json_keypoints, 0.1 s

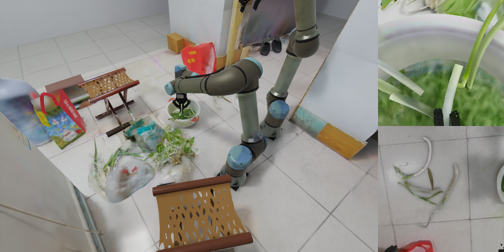R 360 -246 698, 20 -7 -98, 31 95 0, 87. L 541 106 96, -18 21 -96, 77 64 0, 7. Camera -152 790 1014, 45 -49 -74, -74 -67 0
{"right": {"points": [336.1, -237.5, 815.6, 343.8, -296.5, 698.4, 376.8, -194.6, 698.2]}, "left": {"points": [562.7, 81.2, 211.5, 551.9, 115.2, 96.2, 530.9, 97.7, 96.2]}}

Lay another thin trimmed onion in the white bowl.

{"right": {"points": [336.1, -237.3, 815.7, 343.7, -296.5, 698.6, 376.7, -194.5, 698.3]}, "left": {"points": [562.8, 81.3, 211.6, 559.1, 121.3, 96.2, 523.9, 91.8, 96.3]}}
